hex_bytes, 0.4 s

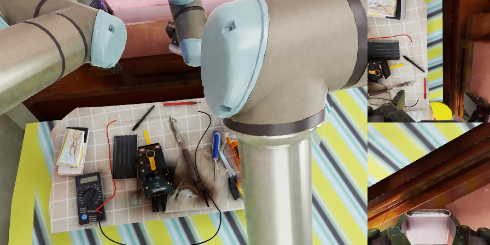R 46 814 624, 10 97 24, -93 0 37, 65. L -136 617 451, 28 96 2, -7 0 100, 87. Camera 840, 2 91 41, 100 -3 0

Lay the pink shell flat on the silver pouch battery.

8A483C66573C80D51AB76800800800800800800000
